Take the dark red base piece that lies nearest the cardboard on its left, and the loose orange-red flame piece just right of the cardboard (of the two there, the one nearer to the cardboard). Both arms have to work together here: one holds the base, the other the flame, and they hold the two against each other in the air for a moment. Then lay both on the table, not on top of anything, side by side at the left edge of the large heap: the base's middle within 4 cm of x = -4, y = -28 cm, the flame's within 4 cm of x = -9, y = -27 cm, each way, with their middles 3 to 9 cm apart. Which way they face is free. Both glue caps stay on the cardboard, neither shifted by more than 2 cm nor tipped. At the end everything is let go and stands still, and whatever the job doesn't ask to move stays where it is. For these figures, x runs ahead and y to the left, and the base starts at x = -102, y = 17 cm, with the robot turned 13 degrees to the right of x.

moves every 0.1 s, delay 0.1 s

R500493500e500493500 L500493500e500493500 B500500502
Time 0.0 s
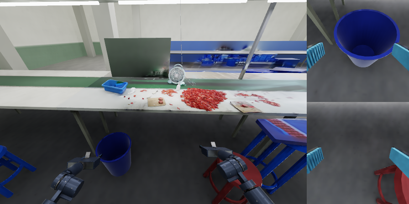C532 R601682378498566575600503499092e610641251 L389691364496564577600502503092e389644235 E500532

R502490497e501486499 L500482503e499486501
R502487497e501483499 L500478503e499482501
R502486498e500483499 L500480501e500482500
R501485498e500483499 L500480501e500482500
R501485498e500483500 L500480502e500483501
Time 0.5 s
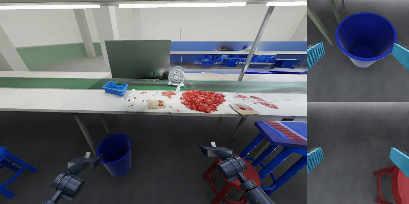C532 R601682378498566575600503499092e610642251 L389691364496564576600502503092e389644235 E500532

R502485498e500483499 L500480502e500483501
R502485499e501482500 L500480501e499482501
R501485499e501482500 L500480501e499482501
R501485498e500483499 L500480502e500482501
R501485498e500483499 L500480502e500483501
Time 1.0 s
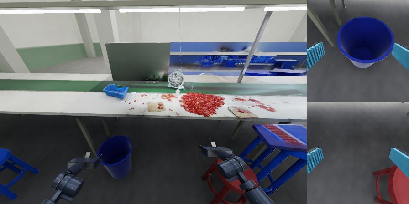C532 R602682378498566575600503499092e610642251 L389691364496564576600502503092e389644235 E500532

R502486498e501483499 L500480502e500483501
R502486498e501482499 L500481501e500482501
R501485498e500482499 L500480501e499482501
R501485498e500483499 L500480502e499482501
R501485498e500483500 L500480502e500483501
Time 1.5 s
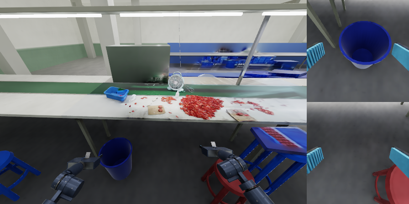C532 R602682378498566575600503499092e610642251 L389691364496564576600502503092e389644235 E500532

R501485498e500483499 L500480502e500483501
R502486499e500482500 L500480501e499482501
R502486499e501482500 L500480501e499482501
R501484498e501483499 L500480502e500482501
R501492498e500490499 L500487502e500490501
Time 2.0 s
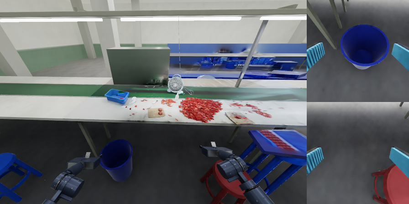C532 R602682378499566575600503499092e610643251 L389691364496564576600502503092e389646235 E500532

R501499498e500497499 L500494502e500496501
R501502498e500500499 L500497501e500499501
R502503498e501500499 L500497501e499499501
R502503498e501500499 L500497502e499499501
R501502498 L500497502
L501498501
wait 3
R492496494498499501500 L503494497498502501500
R483492487495497502500 L506489495496504502500
R470486478491494504500e517494508 L511483491493509504500
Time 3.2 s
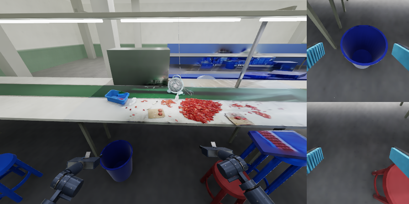C532 R600681376498568573600504500092e610641252 L390689363497566575600503502092e387644236 E500532

R461482471487492506500e521491515 L515477489490512505500
R459480468484489506500 L515475488488515505500
R455479466482487508500 L516473487487519506500
R454478466483486511500e512485532 L515473487487520505500
R455478466483486512500e515482532 L515475488487520504500
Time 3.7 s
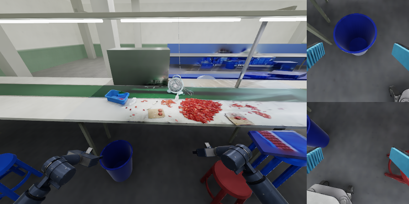C532 R573670356471585545595523519092e614637263 L400676355511582556594509468092e372637251 E500532

R457478466484487510500 L515475489489521503500
R454476466485487511500 L514474489490521502500
R453477466489490510500 L514475488490522500500
R454477466492492508500e492495511 L515474489490522499500
R454477466496495504500e489498506 L515474489491522498500
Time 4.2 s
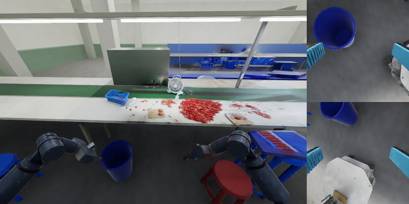C532 R552660339450585517585544529092e612632273 L408664349527591532575501434092e362626269 E500532

R455477467 L515473488492522496500
R454478467 L516472488493521495500
R454478466 L517472488494521494500
R458480469 L515474488496518494500
R462481472 L513476489497514495500
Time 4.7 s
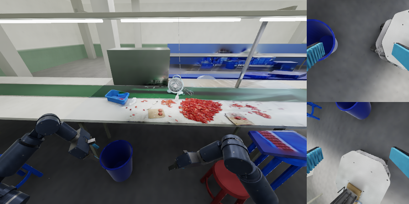C532 R528648320448584514583546530092e600632275 L416650342542591505541486410092e360613283 E500532

R472486480 L511482492497510497500
R480490486 L508487495498506498500
R490495493 L504493498500503498500
R498499498 L501498500
hold
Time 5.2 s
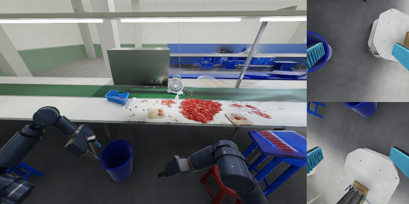C532 R516642312448584513583546531092e590631276 L420643339547588496527481406092e361609288 E500532

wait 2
B505499500
B510497500
B514496500
B518495500
B519494500
B520494500
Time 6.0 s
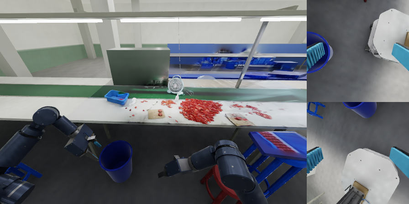C532 R516642312448584513583547531092e590631275 L420643339547588496527481406092e361609288 E500532

B520494500
B520493500
B520493500
B520493500
B520493500
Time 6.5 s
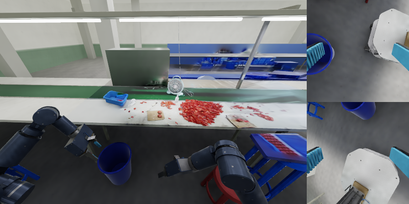C532 R516642312448584513583547531092e590631275 L420643339547588496527481406092e361609288 E500532

B520494500
B520494500
B520494500
B520493500
B520493500
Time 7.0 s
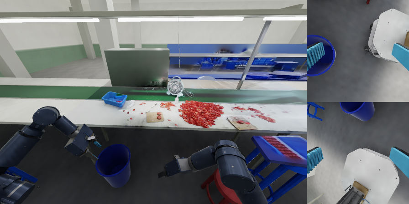C532 R516642312448584513583547531092e590631275 L420643339547588496527481406092e361609288 E500532

B520493500
B519493500
B519493500
B519494500
B520494500
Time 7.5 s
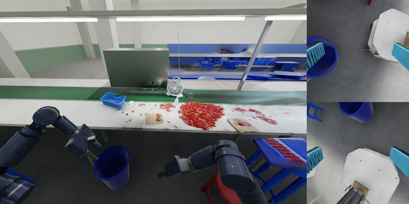C532 R516642312448584513583547531092e590631275 L420643339547588496527481406092e361609288 E500532

B520494500
B520493500
B520493500
B520493500
B520493500
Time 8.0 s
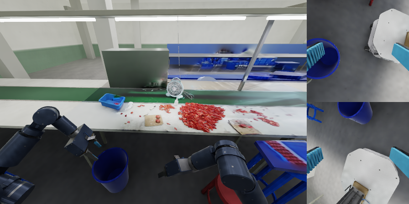C532 R516642312448584513583547531092e590631275 L420643339547588496527481406092e361609288 E500532

B520493500
B520494500
B520494500
B520494500
B520493500
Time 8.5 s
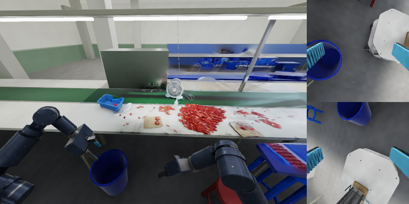C532 R516642312448584513583547531092e590631275 L420643339547588496527481406092e361609288 E500532

B520493500
B520493500
B520493500
B520493500
B520494500
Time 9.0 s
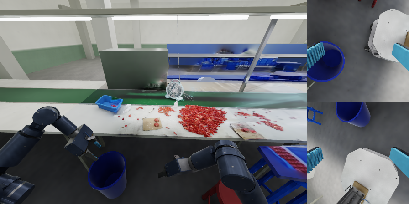C532 R516642312448584513583547531092e590631275 L420643339547588496527481406092e361609288 E500532

B520494500
B520494500
B519493500
B519493500
B520493500
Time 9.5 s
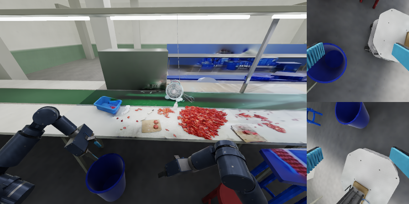C532 R516642312448584513583547531092e590631275 L420643339547588496527481406092e361609288 E500532

B520493500
B520494500
B520494500
B520494500
B520493500
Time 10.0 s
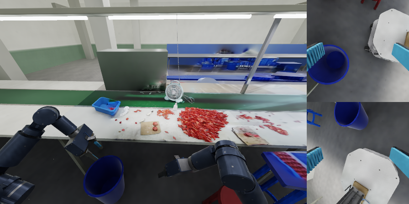C532 R516642312448584513583547531092e590631275 L420643339547588496527481406092e361609288 E500532

B520493500
B520493500
B520493500
B520493500
B520493500
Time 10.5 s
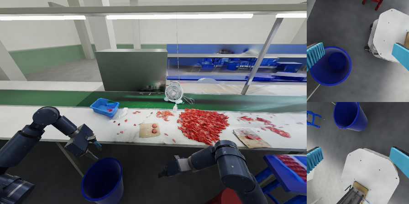C532 R516642312448584513583547531092e590631275 L420643339547588496527481406092e361609288 E500532

B520494500
B520494500
B520494500
B519493500
B519493500
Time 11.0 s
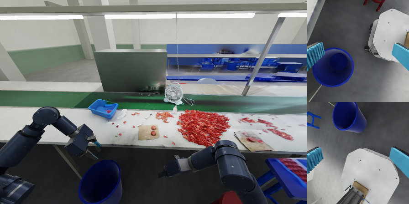C532 R516642312448584513583547531092e590631275 L420643339547588496527481406092e361609288 E500532

B519493500
B520493500
B520494500
B520494500
B520494500
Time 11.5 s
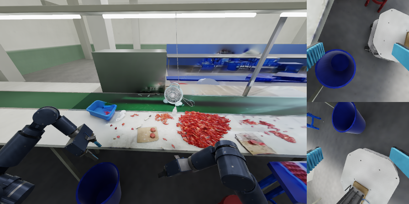C532 R516642312448584513583547531092e590631275 L420643339547588496527481406092e361609288 E500532

B520493500
B520493500
B520493500
B520493500
B520493500
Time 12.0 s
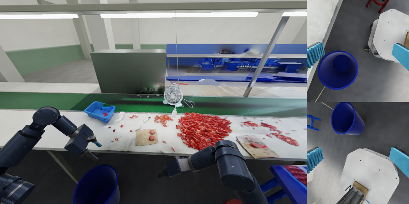C532 R516642312448584513583547531092e590631275 L420643339547588496527481406092e361609288 E500532

B520494500
B520494500
B520494500
B520493500
B520493500
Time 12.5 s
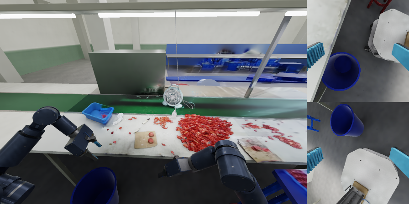C532 R516642312448584513583547531092e590631275 L420643339547588496527481406092e361609288 E500532

B520493500
B520493500
B520493500
B520494500
B519494500
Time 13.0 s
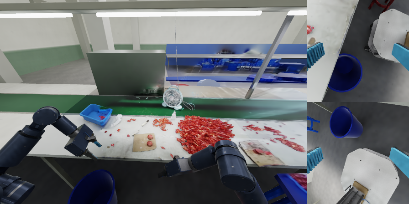C532 R516642312448584513583547531092e590631275 L420643339547588496527481406092e361609288 E500532

B519494500
B519493500
B520493500
B520493500
B520493500
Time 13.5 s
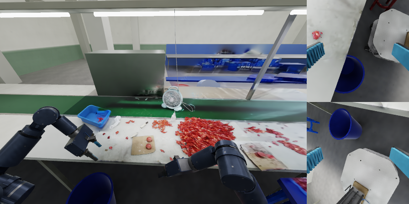C532 R516642312448584513583547531092e590631275 L420643339547588496527481406092e361609288 E500532

B520494500
B520494500
B520494500
B520493500
B520493500
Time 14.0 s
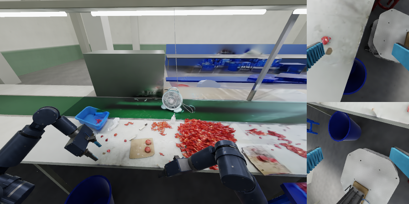C532 R516642312448584513583547531092e590631275 L420643339547588496527481406092e361609288 E500532

B520493500
B520493500
B520493500
B520493500
B520494500
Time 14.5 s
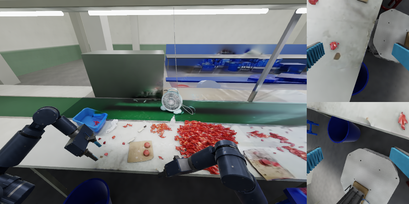C532 R516642312448584513583547531092e590631275 L420643339547588496527481406092e361609288 E500532

B520494500
B520494500
B520493500
B520493500
B520493500
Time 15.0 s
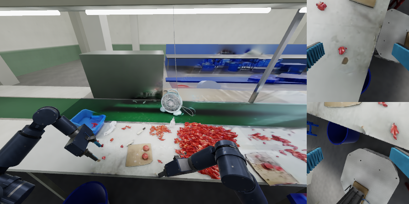C532 R516642312448584513583547531092e590631275 L420643339547588496527481406092e361609288 E500532

B520493500
B519494500
B519494500
B519494500
B520493500
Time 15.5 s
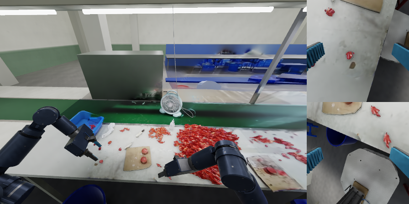C532 R516642312448584513583547531092e590631275 L420643339547588496527481406092e361609288 E500532

B520493500
B520493500
B520493500
B520493500
B520493500
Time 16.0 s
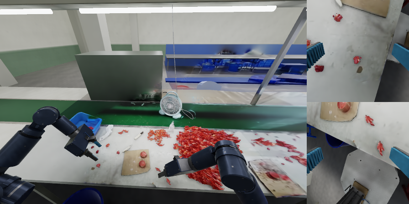C532 R516642312448584513583547531092e590631275 L420643339547588496527481406092e361609288 E500532

B520494500
B520494500
B520494500
B520493500
B520493500
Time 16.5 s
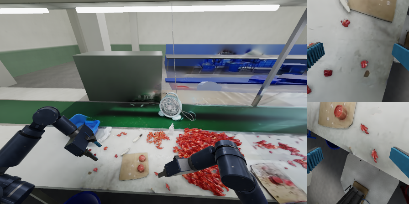C532 R516642312448584513583547531092e590631275 L420643339547588496527481406092e361609288 E500532

B520493500
B520493500
B520494500
B515495500
B510496500
